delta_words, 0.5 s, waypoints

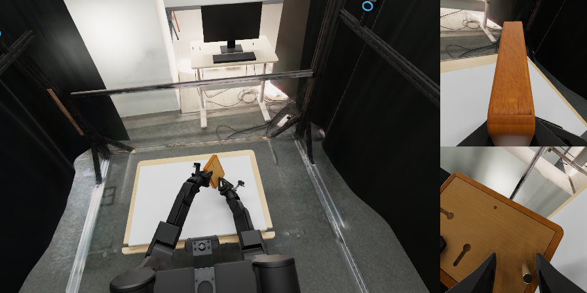R -29 1115 707, -45 -13 88, 44 83 35, 40. L -93 1037 705, 53 34 78, 84 -31 -44, 21. Camera 1202, -3 76 65, 100 3 0

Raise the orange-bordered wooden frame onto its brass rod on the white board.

R right 41 near 75 tipright 1 open 1 L right 14 down 3 away 7 tipaway 4 cw 3 tipleft 5 close 21
